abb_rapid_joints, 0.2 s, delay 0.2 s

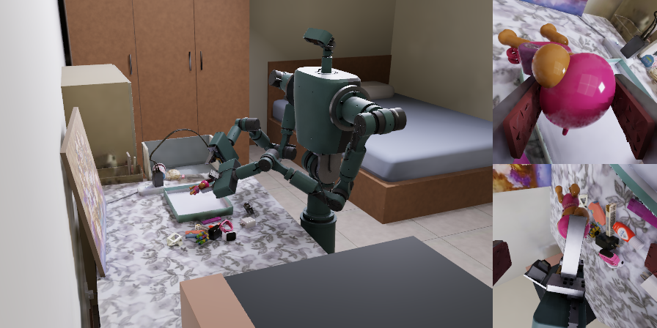R joints 108 -103 55 106 9 -65 -82, 445 -72 185, 62 64 -45, -49 -13 -86, 86. L joints -87 -115 136 -103 16 55 -23, 498 -13 146, 65 -61 -45, -44 -78 43, 38. Camera 949 1675 872, -32 -88 -34, -94 35 0
T_ROB_R: MoveAbsJ [107.9,-102.9,54.8,106.1,9.1,-65.3,-82.4], vmax, fine, tool0;
T_ROB_R: g_MoveTo 85.9;
T_ROB_L: MoveAbsJ [-86.9,-114.7,136.4,-103.1,15.6,54.6,-23.2], vmax, fine, tool0;
T_ROB_L: g_MoveTo 37.7;

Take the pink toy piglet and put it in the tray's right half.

T_ROB_R: MoveAbsJ [108.7,-103.6,54.8,103.7,8.9,-63.9,-82.4], vmax, fine, tool0;
T_ROB_R: g_MoveTo 64.5;
T_ROB_L: g_MoveTo 22.0;
